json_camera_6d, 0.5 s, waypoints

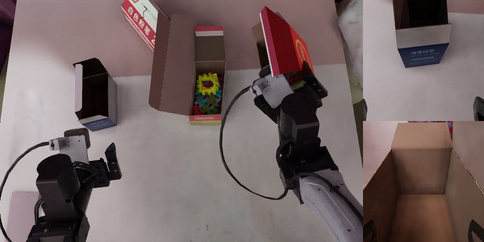R 224 -95 767, 9 -78 62, 73 -37 -58, 81. L -202 67 800, -1 -52 85, 99 -13 -7, 98. Camera 873, -10 -25 -96
{"right": {"position": [0.224, -0.095, 0.767], "rotation": [-0.678, -0.506, -0.533, 0.729, -0.370, -0.576], "gripper": 0.081}, "left": {"position": [-0.202, 0.067, 0.800], "rotation": [-0.143, -0.842, -0.519, 0.990, -0.126, -0.070], "gripper": 0.098}}

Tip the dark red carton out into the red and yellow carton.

{"right": {"position": [0.229, -0.097, 0.807], "rotation": [-0.265, -0.448, -0.854, 0.960, -0.205, -0.191], "gripper": 0.076}, "left": {"position": [-0.202, 0.067, 0.800], "rotation": [-0.143, -0.842, -0.520, 0.990, -0.126, -0.070], "gripper": 0.098}}
